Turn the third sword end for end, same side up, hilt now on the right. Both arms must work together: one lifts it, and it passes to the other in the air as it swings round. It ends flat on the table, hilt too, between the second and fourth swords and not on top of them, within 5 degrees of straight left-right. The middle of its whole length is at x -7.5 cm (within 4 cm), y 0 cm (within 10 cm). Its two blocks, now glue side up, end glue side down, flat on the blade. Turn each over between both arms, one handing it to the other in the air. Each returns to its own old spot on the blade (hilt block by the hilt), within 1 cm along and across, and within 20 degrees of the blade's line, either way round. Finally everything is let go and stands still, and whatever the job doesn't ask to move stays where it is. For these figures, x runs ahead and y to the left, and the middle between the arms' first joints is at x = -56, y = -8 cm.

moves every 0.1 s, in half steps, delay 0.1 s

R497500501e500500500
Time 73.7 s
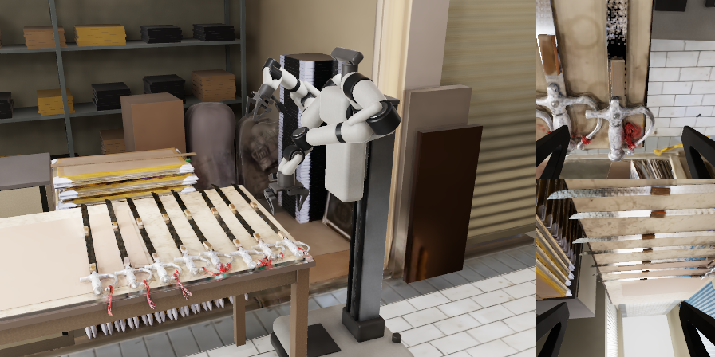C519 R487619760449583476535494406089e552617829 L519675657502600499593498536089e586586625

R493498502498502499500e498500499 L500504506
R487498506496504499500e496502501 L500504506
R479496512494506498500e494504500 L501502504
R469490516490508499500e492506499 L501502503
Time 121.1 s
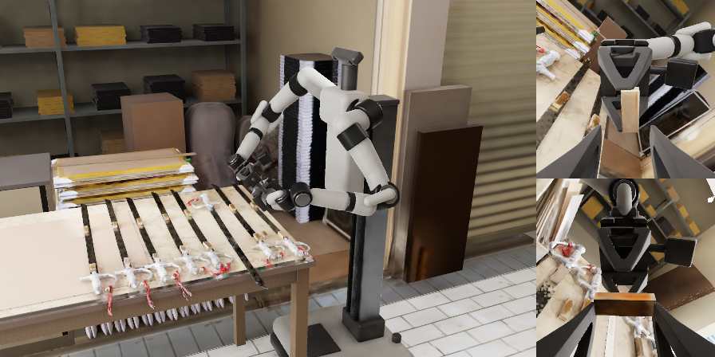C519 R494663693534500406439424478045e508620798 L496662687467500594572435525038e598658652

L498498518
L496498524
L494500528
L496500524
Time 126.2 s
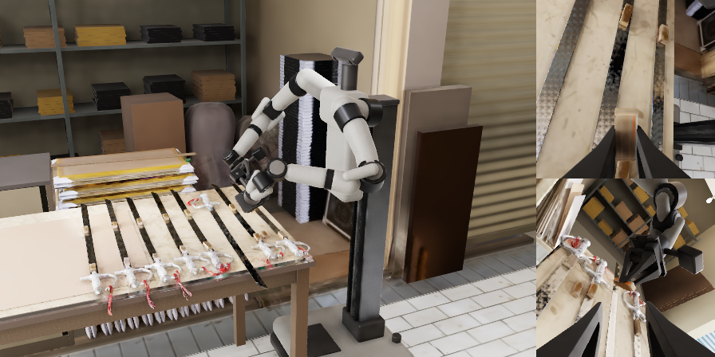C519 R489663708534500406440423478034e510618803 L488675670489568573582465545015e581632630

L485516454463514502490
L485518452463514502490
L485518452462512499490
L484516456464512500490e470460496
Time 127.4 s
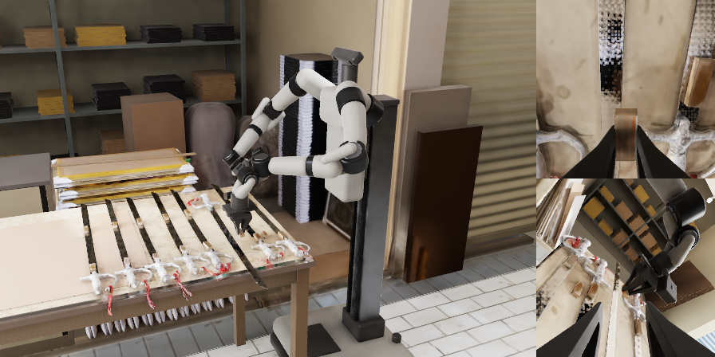C519 R489663708534500406440423478035e510619803 L481688644500600507593498537015e567617629

L494516492494502500490e488492504
L494516492
L497512497498502499490
L498514499
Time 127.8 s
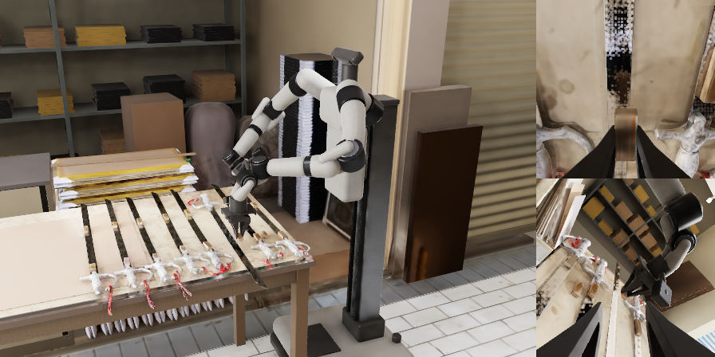C519 R489663708534500406440423478035e510619803 L480691642500600502593499536015e565616630

L498514499498502499490
L497512497
L499514497496502501490
L500512500
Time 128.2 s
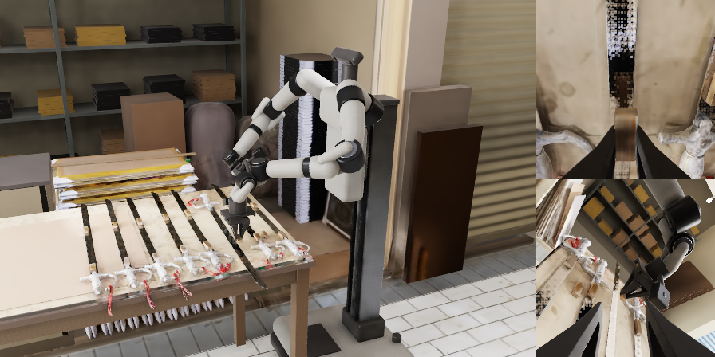C519 R489663708534500406440423478035e510619803 L479692641500600501594500535015e565617630

L502508501
L501504498
L501504498
L501504498
L501504498
hold
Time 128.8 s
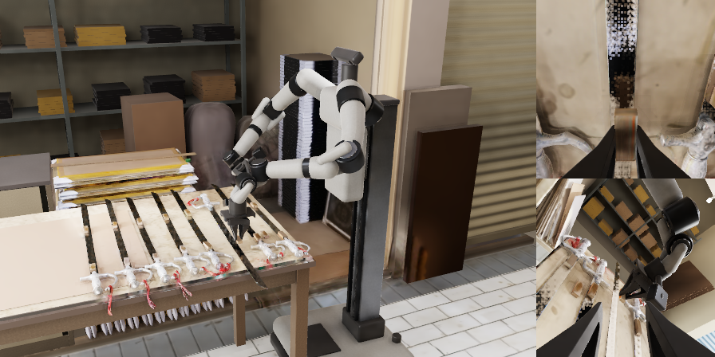C519 R489663708534500406440423478035e510619803 L479693641499600500594501535015e564617631

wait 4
L500508500
L498516499
L500518500
L500516500
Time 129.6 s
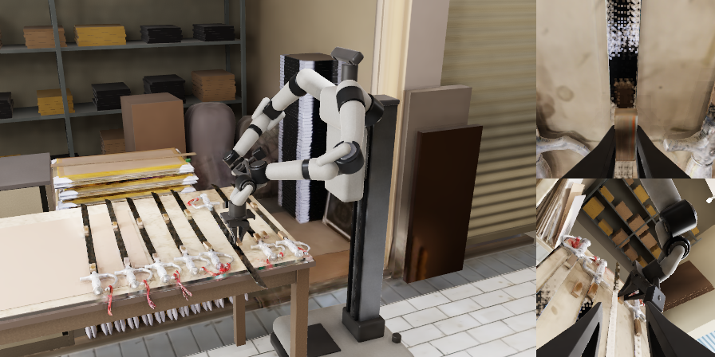C519 R489663708534500406440423478035e510619803 L479695641500600500594500534015e564618631

L497512501
L498510499
L498508499
L498508499
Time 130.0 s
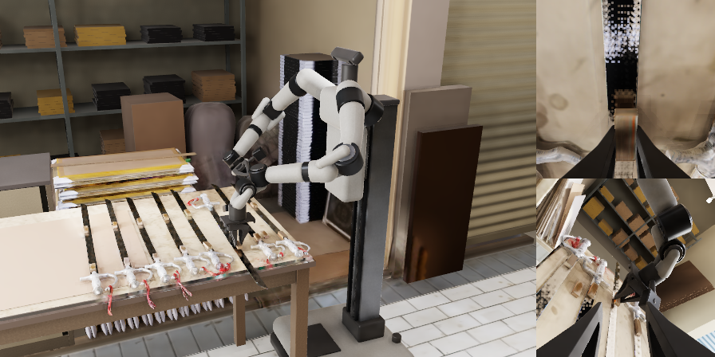C519 R489663708534500406440423478035e510619803 L479698641500600500594500534015e563619632

L498508499
L498504499
hold
hold
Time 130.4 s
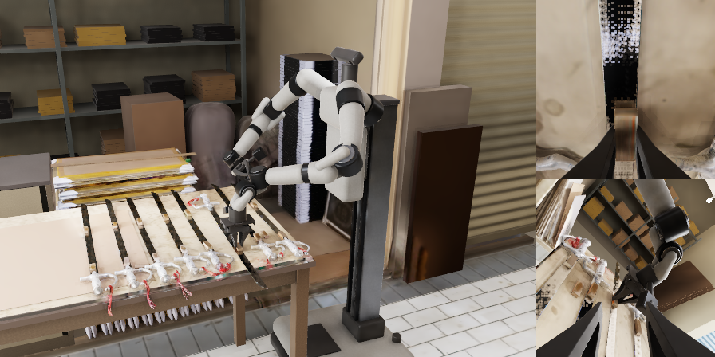C519 R489663708534500406440423478035e510619803 L479700641500600500594500534015e563620632

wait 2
L500500500500502500514
L500500500500502500514
L501500498500500500512
hold
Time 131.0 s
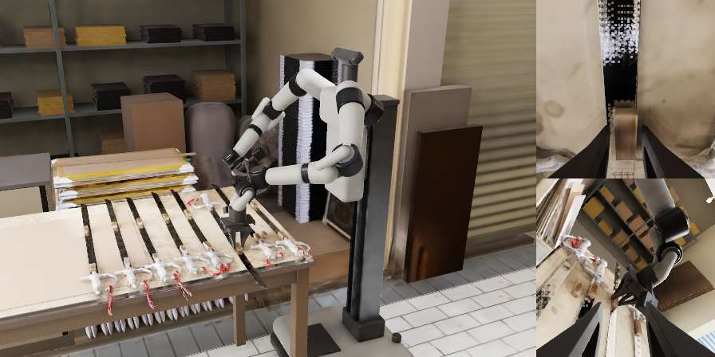C519 R489663708534500406440423478035e510619803 L479700642500600500594500533026e563620632

hold
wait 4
L500476500
L500452500
L503436510500510500500
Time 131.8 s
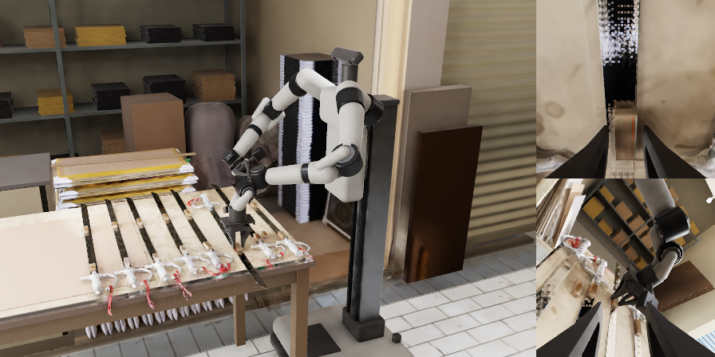C519 R489663708534500406440423478035e510619803 L479698642500600500594500533027e564619632

L508430507498516499500
L517454512500528500506
L519480518500538500506
L523496519499540497507
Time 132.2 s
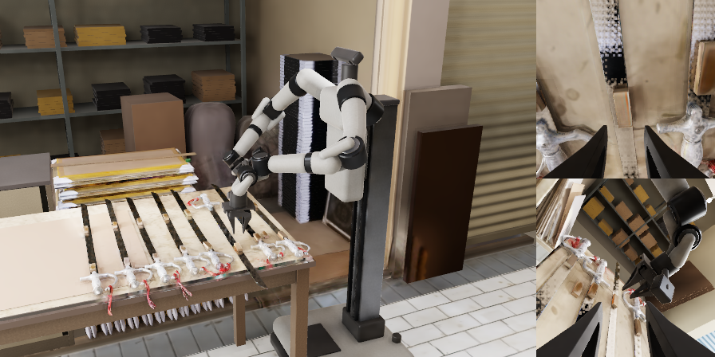C519 R489663708534500406440423478035e510619803 L480687644499600500598501519030e566613629

L524498521499540497505
L522494523500540500506
L519492519499540502505
L519494518497540501506
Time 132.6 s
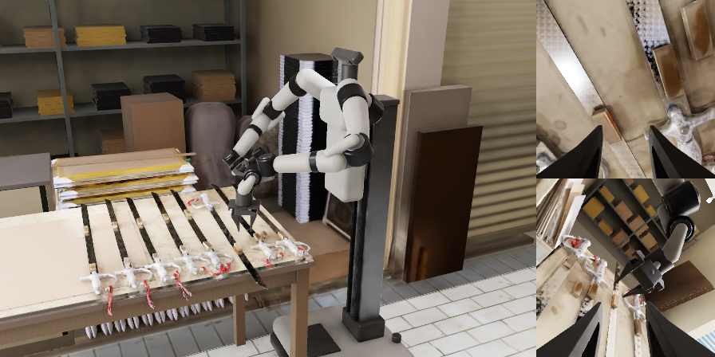C519 R489663708534500406440423478035e510619803 L485688649500600501600500491037e570610627

L520496520497540501505
L518494521499540502506
L519492519499542502505
L519494519498542499506
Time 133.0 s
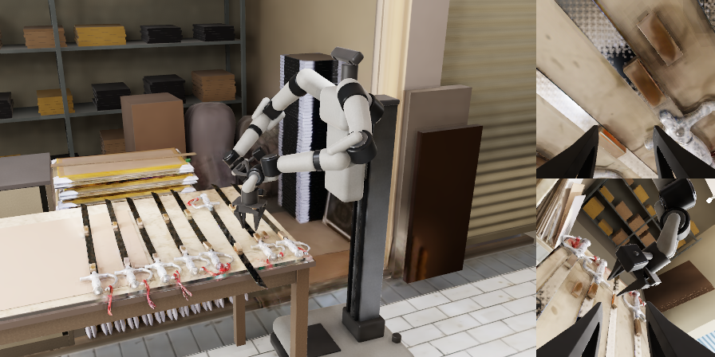C519 R489663708534500406440423478035e510619803 L490688654500600501591500459045e572608626

L520494520498540499500
L518494521499540502506
L519494519499540502505
L520496522500540500506
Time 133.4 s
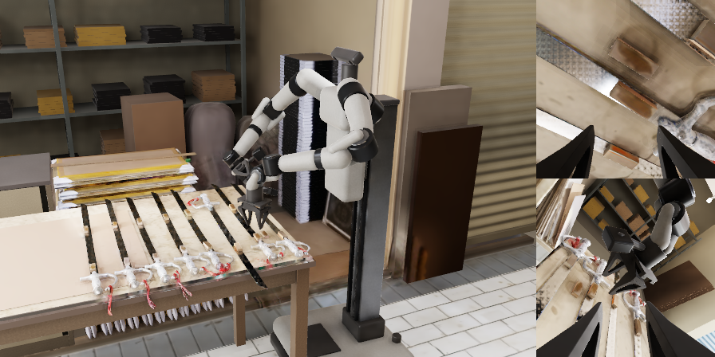C519 R489663708534500406440423478035e510619803 L493688658500600501578500438050e572607626

L520496522499540502500
L518494521499540502506e493484502
L519494524500542500505e490486503
L512494519497542501506
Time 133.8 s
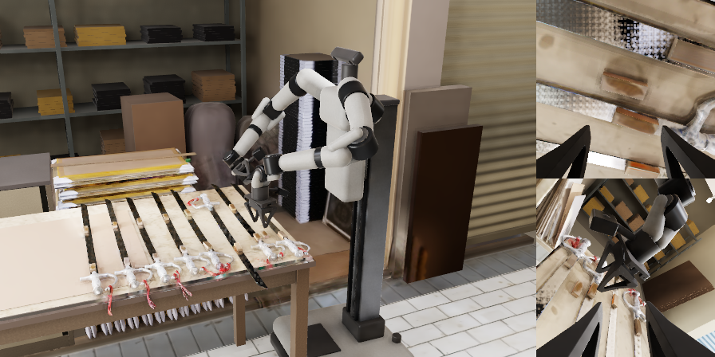C519 R489663708534500406440423478035e510619803 L498688662500600501557501418057e572605626

L510500512497538501504
L507512515499526502500
L503522510499512502500
L502524505
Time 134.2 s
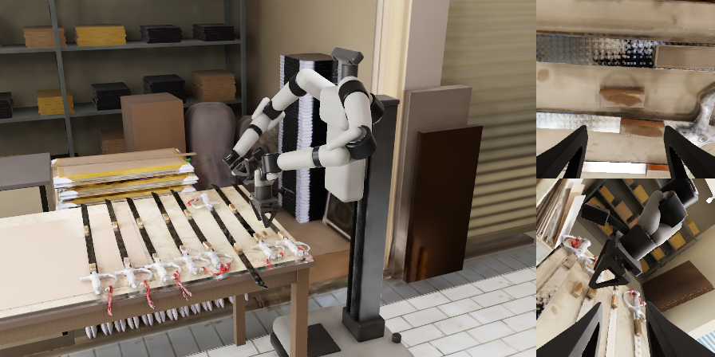C519 R489663708534500406440423478035e510619803 L500689664499600499538500408060e571605627

L508524507501504498500
L506518508
L504514508
L502512507500504500500
